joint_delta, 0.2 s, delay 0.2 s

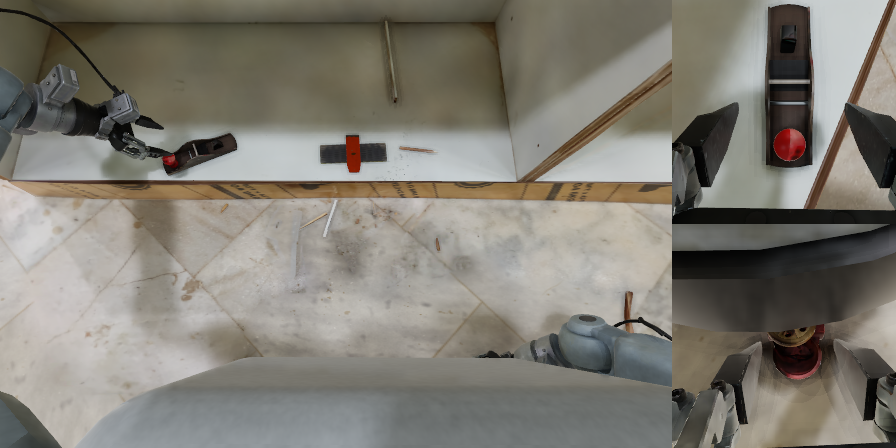R joints -77 31 -24 79 -26 36 -32, -21 -262 11, -34 56 -75, 86 51 0, 49. L joints 23 -31 20 -55 -18 1 67, 510 417 211, 21 -49 -85, -92 -40 0, 69. Camera 114 36 927, 27 0 -96, 0 -100 0

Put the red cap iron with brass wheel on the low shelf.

R500499500500501499501458 L500500500500500500500501
